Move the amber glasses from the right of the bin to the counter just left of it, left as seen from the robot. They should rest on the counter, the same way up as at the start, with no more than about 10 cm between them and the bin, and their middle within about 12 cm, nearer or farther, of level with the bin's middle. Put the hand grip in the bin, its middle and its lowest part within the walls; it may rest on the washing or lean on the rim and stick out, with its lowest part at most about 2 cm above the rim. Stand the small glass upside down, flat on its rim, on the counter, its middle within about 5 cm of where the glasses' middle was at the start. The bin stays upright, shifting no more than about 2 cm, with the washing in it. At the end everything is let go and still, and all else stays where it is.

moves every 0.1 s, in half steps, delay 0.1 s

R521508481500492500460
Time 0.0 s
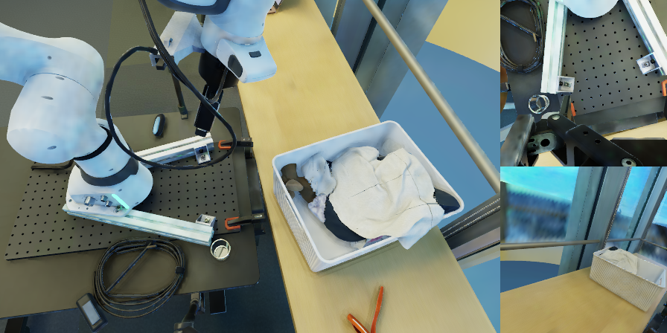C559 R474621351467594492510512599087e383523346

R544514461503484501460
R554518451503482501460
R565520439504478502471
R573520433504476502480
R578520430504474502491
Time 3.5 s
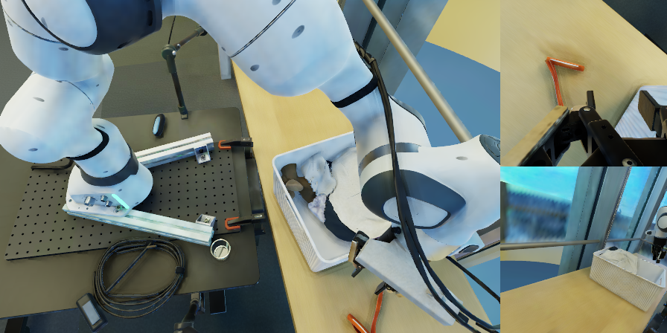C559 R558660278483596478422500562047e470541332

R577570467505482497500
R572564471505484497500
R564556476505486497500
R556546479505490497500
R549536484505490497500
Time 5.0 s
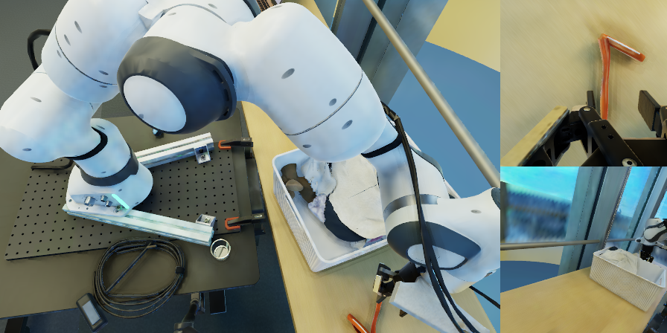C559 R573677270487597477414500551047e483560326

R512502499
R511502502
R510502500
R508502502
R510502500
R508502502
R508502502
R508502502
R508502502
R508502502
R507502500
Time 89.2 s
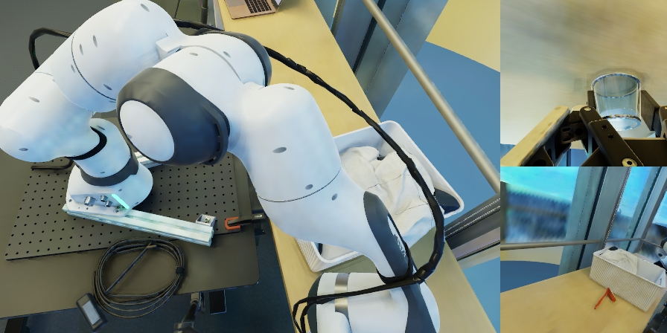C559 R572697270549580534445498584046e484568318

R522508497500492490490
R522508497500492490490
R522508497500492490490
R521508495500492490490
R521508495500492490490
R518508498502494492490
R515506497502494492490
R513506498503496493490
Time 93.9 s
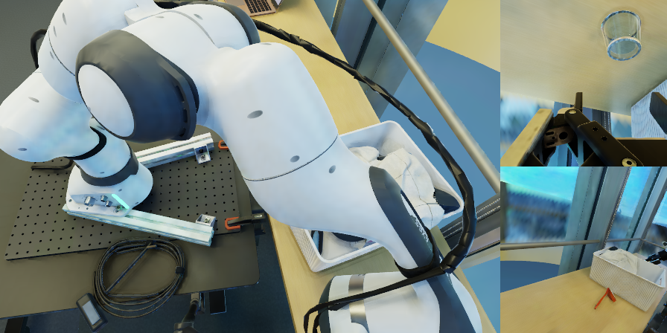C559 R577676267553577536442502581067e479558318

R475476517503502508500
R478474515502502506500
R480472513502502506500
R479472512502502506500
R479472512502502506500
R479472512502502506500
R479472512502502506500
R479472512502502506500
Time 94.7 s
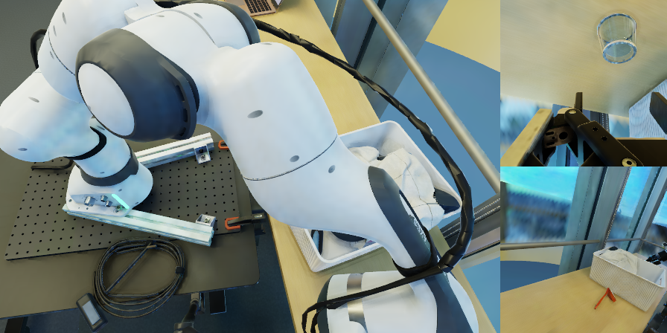C559 R576676268552578536442501581067e479557319

R482472512
R488478511
R493486507
R493496504
R497502502
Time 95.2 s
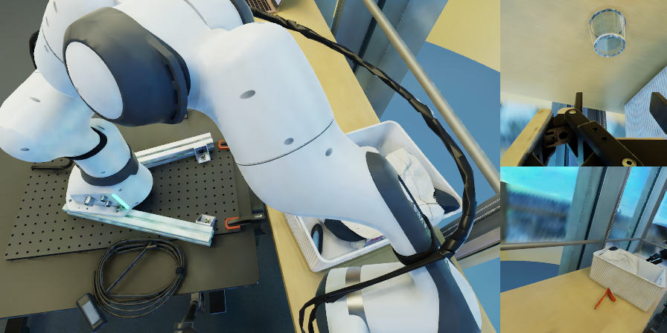C559 R574673269551578536443500582067e478554320

R498502501
hold
hold
hold
hold
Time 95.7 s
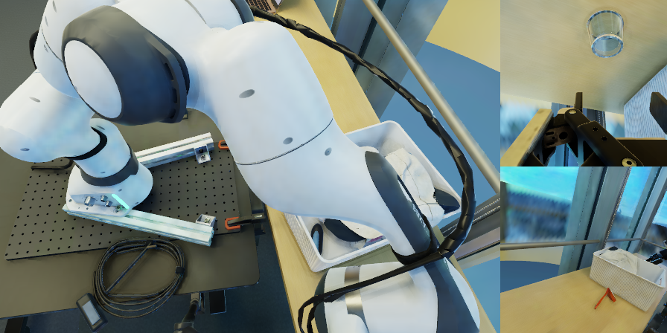C559 R574673269551578536443499582067e478554321

hold
hold
hold
hold
hold
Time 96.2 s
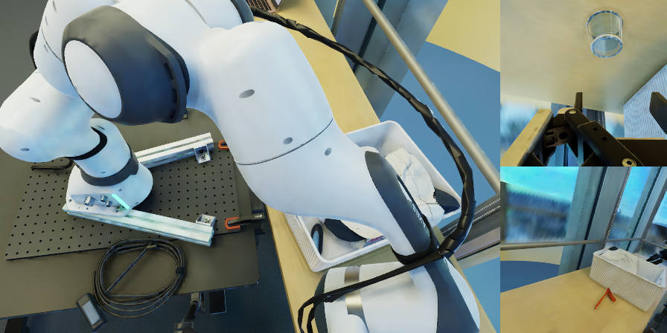C559 R574673270550578536443499582067e478554321

hold
hold
hold
hold
hold
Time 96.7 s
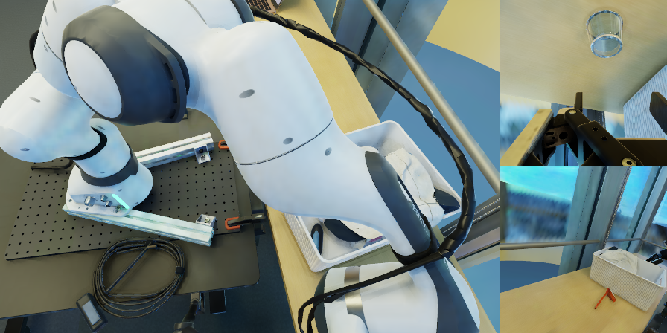C559 R574673270550578536443499582067e478554321

done
